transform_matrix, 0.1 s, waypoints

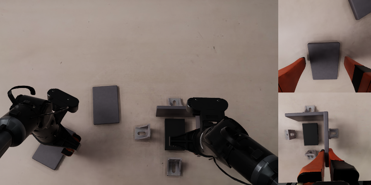R 246 -144 107, 20 -1 -98, -4 -100 0, 9. L 277 218 23, -1 0 -100, -47 -88 0, 91. Camera 60 5 899, 37 0 -93, -1 -100 0
right matrix: 0.979 -0.037 0.199 0.246 -0.036 -0.999 -0.007 -0.144 0.199 0.000 -0.980 0.107; gripper: 0.009
left matrix: 0.884 -0.466 -0.012 0.277 -0.466 -0.885 0.005 0.218 -0.013 0.002 -1.000 0.023; gripper: 0.091

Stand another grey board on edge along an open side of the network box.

right matrix: 0.978 -0.027 0.205 0.249 -0.026 -1.000 -0.008 -0.146 0.205 0.002 -0.979 0.076; gripper: 0.000
left matrix: 0.885 -0.466 0.002 0.278 -0.466 -0.885 -0.001 0.215 0.002 -0.001 -1.000 0.011; gripper: 0.092
